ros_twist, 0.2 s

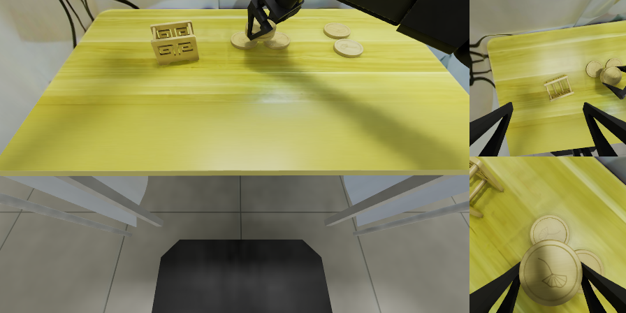R 734 -42 54, 34 38 -86, 75 -67 0, 76. L 741 221 272, 31 -5 -95, -13 -99 1, 99. Base. Camera 217 25 310, 49 0 -87, 0 -100 0

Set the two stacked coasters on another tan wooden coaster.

right_twist: {linear: {x: 0.024, y: 0.022, z: -0.026}, angular: {x: 0.00, y: 0.03, z: -0.01}}
right_gripper: {position: 0.063}
left_twist: {linear: {x: 0.000, y: 0.000, z: 0.000}, angular: {x: 0.00, y: 0.00, z: 0.00}}
left_gripper: {position: 0.099}
cmd_vel: {linear: {x: 0.000, y: 0.000}, angular: {z: 0.00}}
